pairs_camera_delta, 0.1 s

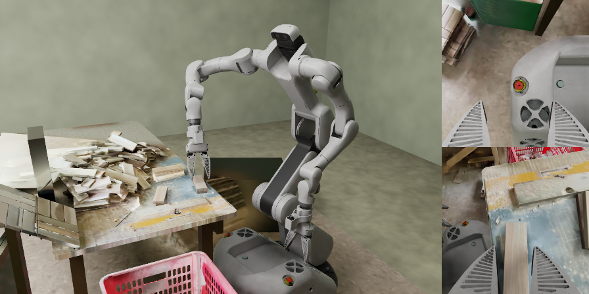R -97 138 1958, 10 99 -8, -97 8 -21, 66. L 350 499 1964, -11 96 27, -59 -28 76, 119. Base. Camera 854, 0 -94 -34

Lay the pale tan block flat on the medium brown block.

R: position x=-13 y=-16 z=-11 rotation rx=+0.1 ry=+0.6 rz=+0.0 grip=+2 | L: grip=-1 | base forward=+0 left=+0 turn_left=+0.0
